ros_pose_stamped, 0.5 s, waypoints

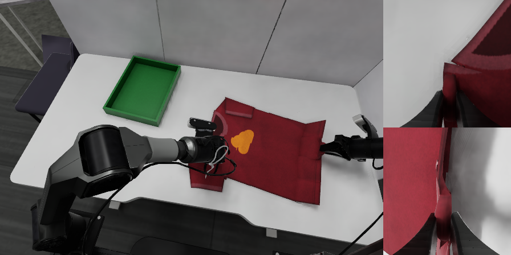R 363 -396 66, 22 55 -80, -8 -81 -58, 12. L 295 29 30, 32 29 -90, 11 -96 -27, 12. Camera 18 -21 708, 47 9 -88, 18 -98 0
right_pose: {position: {x: 0.3632, y: -0.3956, z: 0.0665}, orientation: {x: -0.947, y: 0.071, z: -0.094, w: 0.298}}
right_gripper: {position: 0.0117}
left_pose: {position: {x: 0.2946, y: 0.0291, z: 0.0304}, orientation: {x: -0.975, y: -0.029, z: -0.169, w: 0.144}}
left_gripper: {position: 0.0115}

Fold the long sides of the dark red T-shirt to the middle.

right_pose: {position: {x: 0.3632, y: -0.3956, z: 0.0645}, orientation: {x: -0.947, y: 0.071, z: -0.092, w: 0.299}}
right_gripper: {position: 0.0264}
left_pose: {position: {x: 0.2946, y: 0.0297, z: 0.0303}, orientation: {x: -0.974, y: -0.033, z: -0.170, w: 0.144}}
left_gripper: {position: 0.0000}
